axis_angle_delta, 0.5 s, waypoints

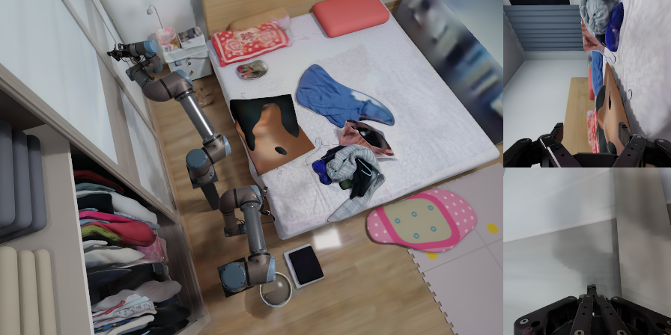R 311 -1185 626, 89 -39 -25, 40 92 0, 0. L -368 -146 161, -68 -73 0, 1 -1 -100, 83. Camera -74 370 1977, -13 -36 -93, -94 34 0

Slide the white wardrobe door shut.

right position: 0.5 0.0 0.1; rotation: -0.83 -0.32 0.46 0.1
left position: 0.0 0.0 0.0; rotation: 0.67 -0.21 -0.71 0.1; gripper: 8.3
